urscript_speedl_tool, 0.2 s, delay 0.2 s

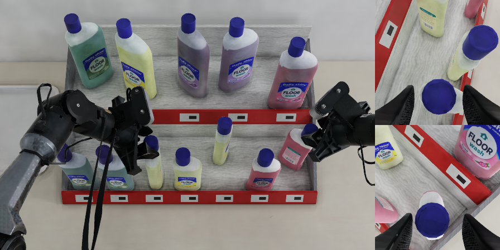R 269 781 412, -38 83 41, 72 -1 69, 49. L -80 781 384, 55 82 14, 26 -1 -97, 48. Camera 967, 0 88 48, 100 0 0

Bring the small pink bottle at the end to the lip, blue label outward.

speedl(in_tool([-0.001, 0.001, -0.002, 0.00, 0.00, 0.00]), a=5) # right
rq_move(255) # right
speedl(in_tool([-0.001, -0.001, -0.002, 0.01, -0.02, 0.00]), a=5) # left
rq_move(255) # left
